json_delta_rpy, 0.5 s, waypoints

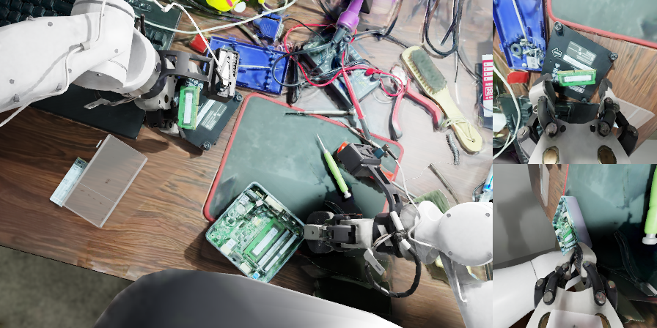R 291 -59 43, -15 82 -56, 28 -51 -81, 0. L 432 174 26, 4 -32 -95, -99 -15 1, 80. Camera 184 5 1008, 18 5 -98, 26 -97 0

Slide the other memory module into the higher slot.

{"right": {"position": {"x": -2.0, "y": -1.8, "z": -4.7}, "rotation": {"roll": -1.0, "pitch": 0.6, "yaw": -0.2}}, "left": {"position": {"x": -1.5, "y": -0.6, "z": -2.0}, "rotation": {"roll": 0.1, "pitch": 0.0, "yaw": -0.3}, "grip": 0.40}}
